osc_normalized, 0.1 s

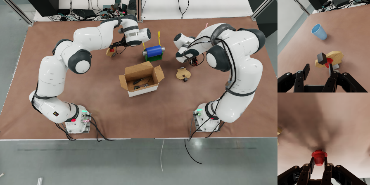R 450 -505 34, -16 -66 -74, 97 -24 0, 29. L 550 213 156, 22 77 -60, 57 -60 -56, 56. Camera -151 9 1051, 30 1 -95, -1 -100 -1

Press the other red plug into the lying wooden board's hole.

[-0.021, 0.022, 0.054, 0.014, -0.009, -0.091, 1.00, 0.000, 0.000, 0.000, 0.000, 0.000, 0.000, -0.26]
